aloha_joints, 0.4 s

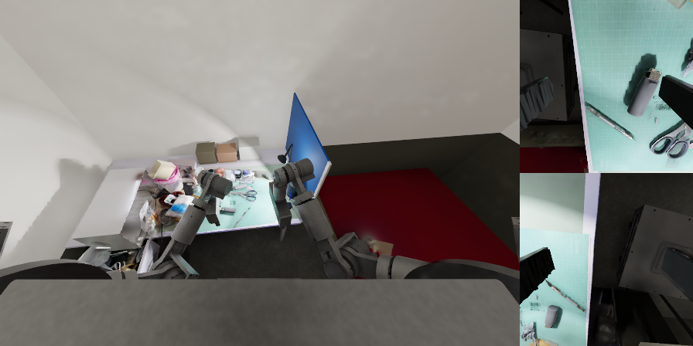R joints 127 -111 -93 -72 -27 115 100, 425 -90 153, 2 -7 -100, -98 -22 0, 96. L joints 59 115 -86 -73 27 109 -124, 469 205 84, 0 0 -100, 99 13 0, 96. Torso joints 153. Base. Camera 62 -1 898, 64 0 -77, 0 -100 0
[1.035, 2.009, -1.506, -1.265, 0.470, 1.908, -2.159, 1.00, 2.216, -1.933, -1.629, -1.255, -0.470, 2.003, 1.745, 1.00, 0.153, 0.000, 0.000, 0.000]

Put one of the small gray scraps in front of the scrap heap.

[1.035, 2.009, -1.505, -1.266, 0.470, 1.908, -2.159, 1.00, 2.216, -1.933, -1.629, -1.255, -0.469, 2.003, 1.745, 1.00, 0.153, 0.020, 0.003, -0.005]
